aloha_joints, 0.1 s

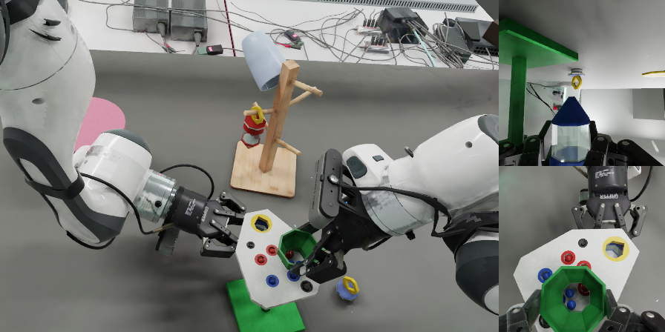R joints 76 -4 -6 -148 6 169 -5, 186 -12 206, 14 41 -90, 94 -33 -1, 68. L joints -23 27 -13 -136 -100 113 -17, 266 39 114, -32 -92 -24, 95 -33 -3, 40. Camera -116 197 787, 63 -19 -75, -13 -98 14
[-0.403, 0.480, -0.220, -2.372, -1.738, 1.980, -0.301, 0.47, 1.330, -0.074, -0.108, -2.585, 0.102, 2.941, -0.087, 0.80]

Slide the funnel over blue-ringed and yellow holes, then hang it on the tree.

[-0.403, 0.480, -0.220, -2.372, -1.738, 1.980, -0.301, 0.01, 1.331, -0.044, -0.112, -2.554, 0.111, 2.933, -0.104, 0.33]
